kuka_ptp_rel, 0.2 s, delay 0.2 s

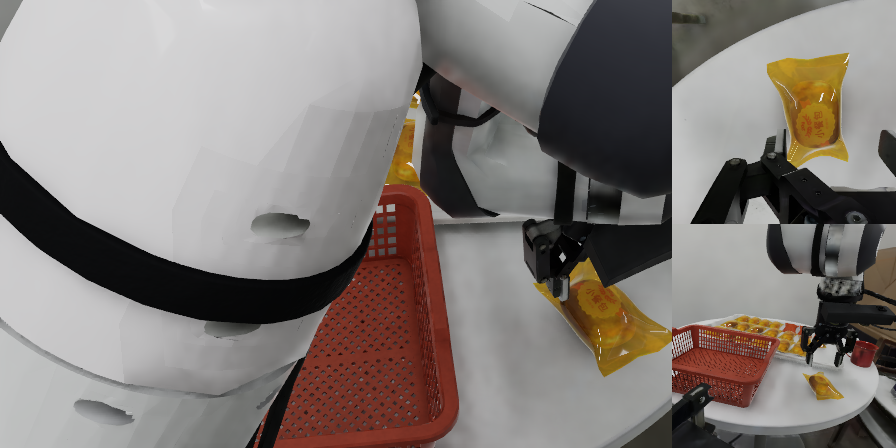R joints -52 35 21 -127 -37 160 -31, 482 -237 88, 3 -1 -100, -51 86 -3, 73. Camera -97 -209 855, 61 21 -76, 19 -97 -12

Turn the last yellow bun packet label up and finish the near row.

PTP_REL {A1 1.12, A2 3.57, A3 -1.46, A4 2.15, A5 -2.22, A6 1.08, A7 1.68}
GRIP(72.7)
